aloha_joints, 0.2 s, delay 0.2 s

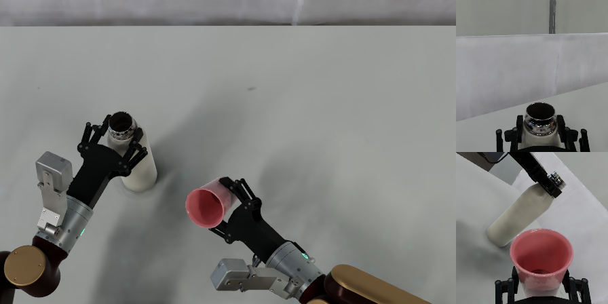R joints 25 31 -66 -106 -11 17 -11, 429 84 126, 72 68 -13, 53 -42 74, 57. L joints 6 29 -5 -107 -30 8 -21, 514 243 200, 91 -42 0, -42 -91 0, 48. Camera 86 64 1043, 42 1 -91, 2 -100 0
[0.107, 0.507, -0.086, -1.875, -0.527, 0.148, -0.359, 0.72, 0.440, 0.536, -1.154, -1.850, -0.189, 0.300, -0.194, 0.87]

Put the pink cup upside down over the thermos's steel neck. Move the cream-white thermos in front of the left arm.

[0.108, 0.507, -0.083, -1.869, -0.526, 0.145, -0.360, 1.00, 0.545, 0.580, -1.243, -1.895, -0.418, 0.372, -0.171, 0.67]
